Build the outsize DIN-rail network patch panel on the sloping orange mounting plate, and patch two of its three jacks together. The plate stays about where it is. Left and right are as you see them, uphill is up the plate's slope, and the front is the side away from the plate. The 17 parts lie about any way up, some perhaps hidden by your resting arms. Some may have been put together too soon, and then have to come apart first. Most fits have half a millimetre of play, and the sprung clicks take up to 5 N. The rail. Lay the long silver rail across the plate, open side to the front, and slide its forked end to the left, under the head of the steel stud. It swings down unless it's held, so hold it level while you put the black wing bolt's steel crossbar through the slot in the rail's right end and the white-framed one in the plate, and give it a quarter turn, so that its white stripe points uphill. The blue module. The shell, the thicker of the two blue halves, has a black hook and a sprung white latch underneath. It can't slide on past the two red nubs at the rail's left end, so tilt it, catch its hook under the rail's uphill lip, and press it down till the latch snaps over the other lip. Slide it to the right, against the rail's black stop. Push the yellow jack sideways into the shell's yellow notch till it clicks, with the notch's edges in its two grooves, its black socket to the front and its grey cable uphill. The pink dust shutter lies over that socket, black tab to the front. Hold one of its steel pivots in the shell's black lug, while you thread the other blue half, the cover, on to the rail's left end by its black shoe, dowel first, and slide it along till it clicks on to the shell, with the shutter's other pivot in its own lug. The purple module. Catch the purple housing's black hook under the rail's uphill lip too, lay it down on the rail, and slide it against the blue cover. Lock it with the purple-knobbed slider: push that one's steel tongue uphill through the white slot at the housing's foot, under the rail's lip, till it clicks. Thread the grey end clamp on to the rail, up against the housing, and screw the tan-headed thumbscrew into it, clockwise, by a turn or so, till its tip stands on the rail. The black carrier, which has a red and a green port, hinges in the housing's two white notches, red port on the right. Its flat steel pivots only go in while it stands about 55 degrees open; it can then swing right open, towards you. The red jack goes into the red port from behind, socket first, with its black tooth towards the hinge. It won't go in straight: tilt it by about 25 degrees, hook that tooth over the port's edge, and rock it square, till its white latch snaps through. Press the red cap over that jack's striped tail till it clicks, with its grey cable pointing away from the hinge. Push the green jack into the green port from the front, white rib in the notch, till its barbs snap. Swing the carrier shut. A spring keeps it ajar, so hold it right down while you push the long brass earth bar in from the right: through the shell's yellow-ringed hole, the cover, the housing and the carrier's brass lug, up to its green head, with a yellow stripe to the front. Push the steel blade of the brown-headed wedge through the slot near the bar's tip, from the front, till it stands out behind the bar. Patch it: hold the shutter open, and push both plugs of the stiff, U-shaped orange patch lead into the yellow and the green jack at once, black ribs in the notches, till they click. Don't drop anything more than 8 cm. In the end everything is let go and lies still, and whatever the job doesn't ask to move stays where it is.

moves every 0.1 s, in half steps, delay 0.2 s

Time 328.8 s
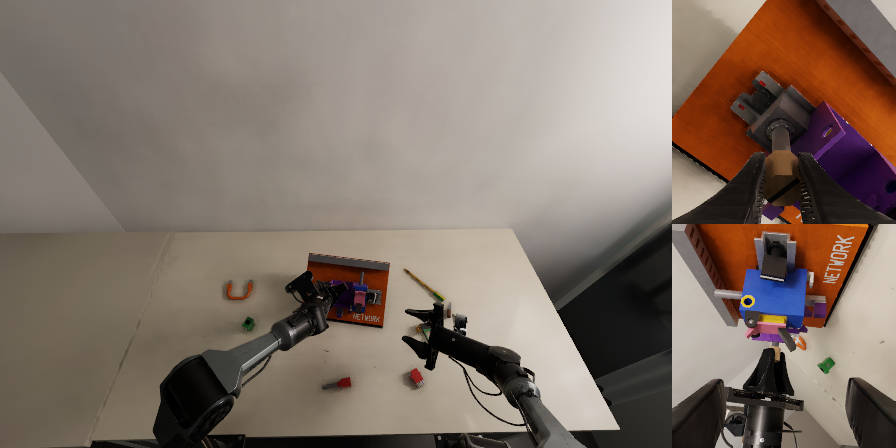C548 R549685330430543557492574434070 L494697356507577563580458543020

hold
hold
L501500502503534529500
L501500502509566556500
L501500502511592580500
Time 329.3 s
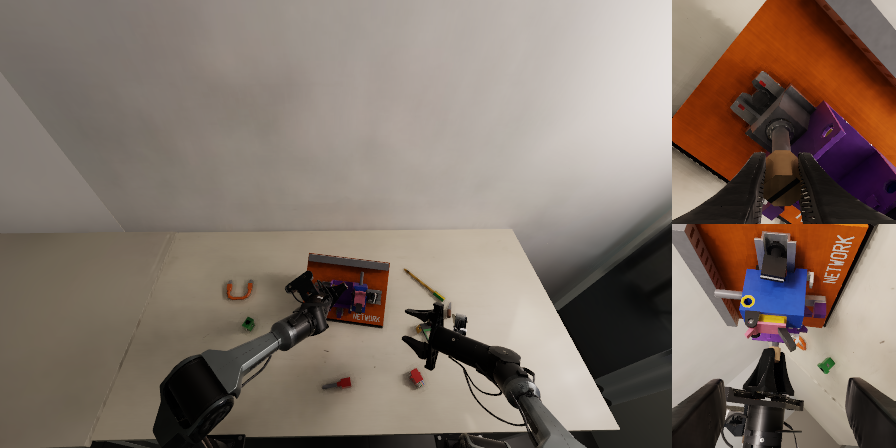C548 R549685330430543557492574434070 L494697356507577563580458543020

L500502503512600587500
L500502503513602589500
L500502503513602589500
L501502502513600589500
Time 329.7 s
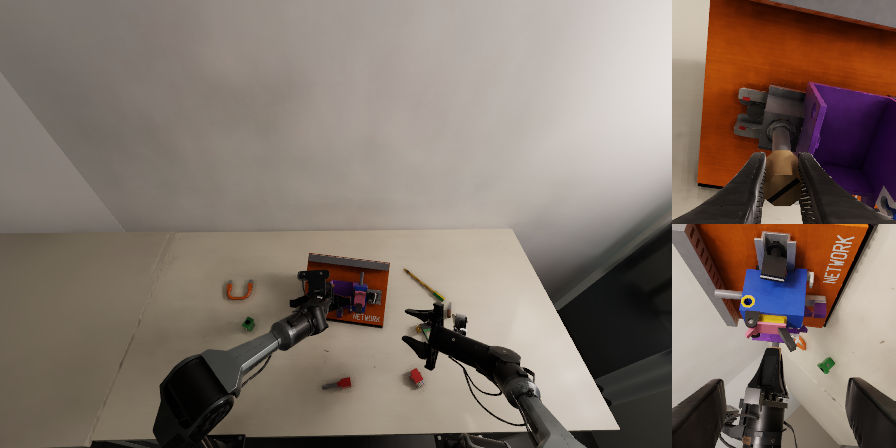C548 R549685330430543557492574434070 L494696356506577564600496496020

L501502502513602589500
L500502503513602589500
L500502503513602589500
L501502504513602589500
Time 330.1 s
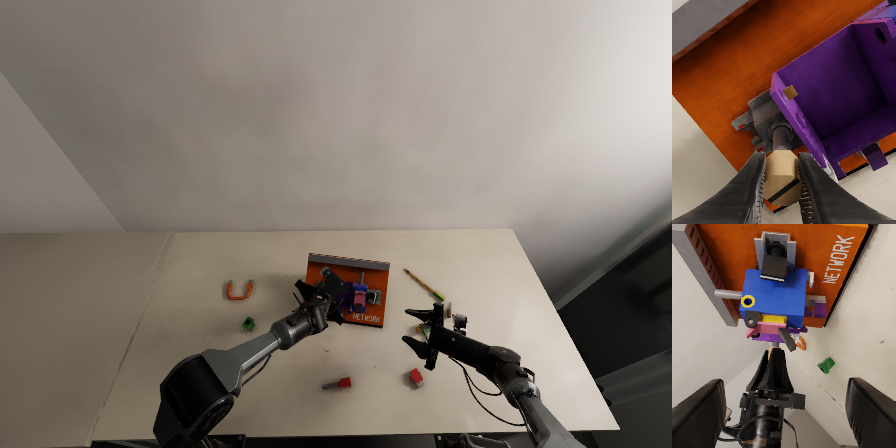C548 R549685330430543557492574434070 L494696356506575565572542445020

L503502503513602589500
L503502503513602589500
L503500503513600589500
L501500502513600589500
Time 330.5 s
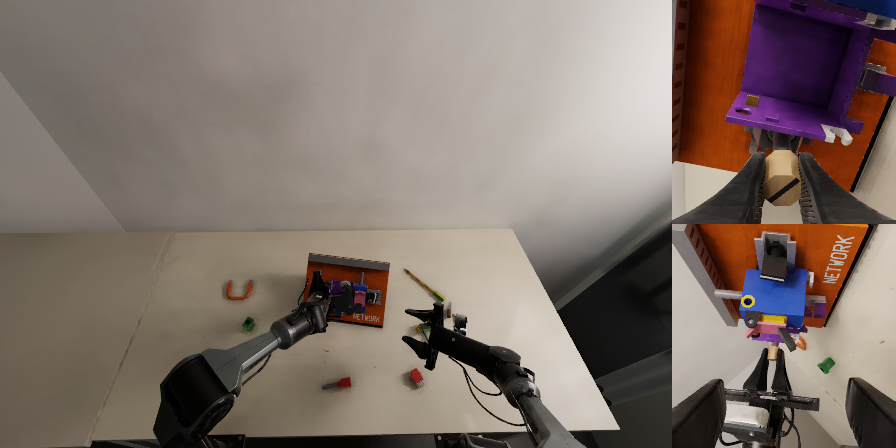C548 R549685330430543557492574434070 L495696357507574566504566425020

L501500502513600589500
L501500502513602589500
L504498502513604589500
L503498500513604589500
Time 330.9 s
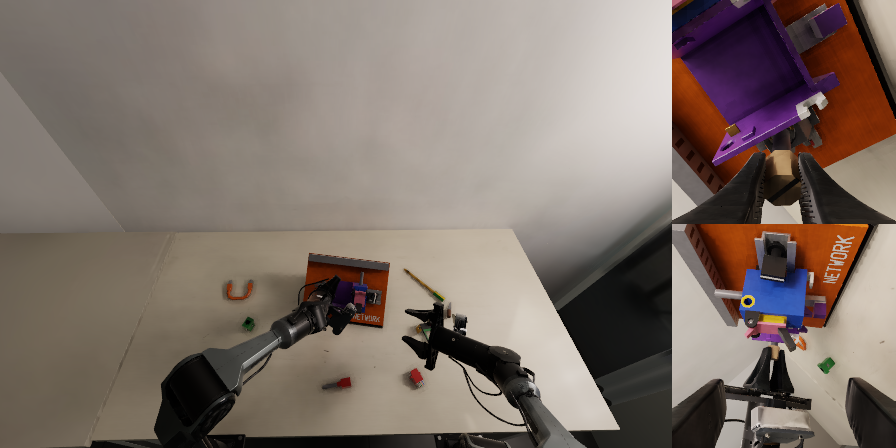C548 R549685330430543557492574434070 L495697357509574566442558443020

L501498502513602589500
L501496502510568560500
L501496502506536532500
L504496502502514511500
